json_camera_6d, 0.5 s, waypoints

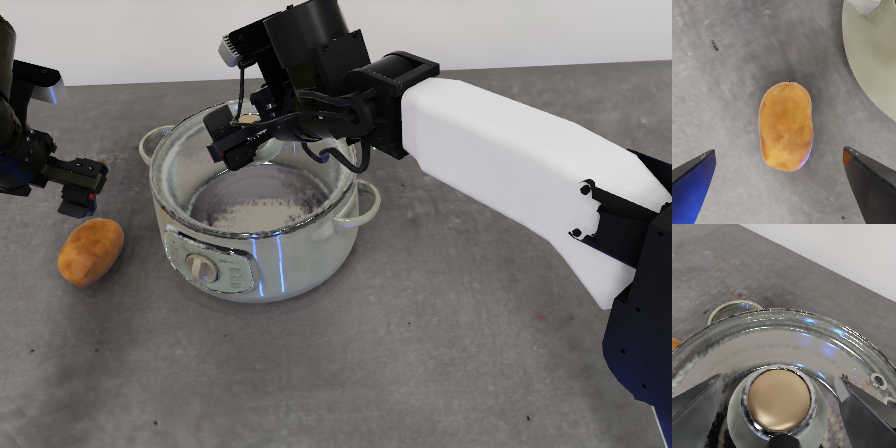R -95 -112 668, -55 -7 83, 74 -49 45, 70. L -305 -27 668, 2 37 93, 96 26 -13, 77. Camera 610, 0 -68 -74
{"right": {"position": [-0.095, -0.112, 0.668], "rotation": [-0.379, -0.869, -0.318, 0.744, -0.491, 0.453], "gripper": 0.070}, "left": {"position": [-0.305, -0.027, 0.668], "rotation": [0.288, -0.891, 0.351, 0.957, 0.259, -0.128], "gripper": 0.077}}

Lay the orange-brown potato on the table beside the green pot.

{"right": {"position": [-0.068, -0.119, 0.616], "rotation": [-0.405, -0.871, -0.276, 0.750, -0.490, 0.445], "gripper": 0.070}, "left": {"position": [-0.303, -0.035, 0.651], "rotation": [0.285, -0.892, 0.350, 0.958, 0.255, -0.131], "gripper": 0.078}}
